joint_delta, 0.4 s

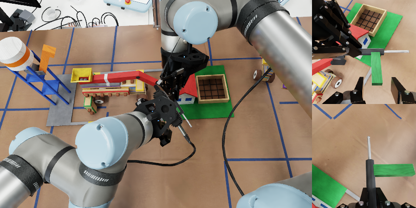R joints 107 -63 69 -70 -82 154, 482 -47 227, -47 1 -88, -57 76 32, 14. L joints -118 -84 -123 -30 86 32, 402 -12 258, 44 -33 -84, -82 -52 -23, 42. Camera 192 -19 828, 41 5 -91, 0 -100 -5

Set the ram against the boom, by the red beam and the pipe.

R500500500500500500486 L497478495527502497501
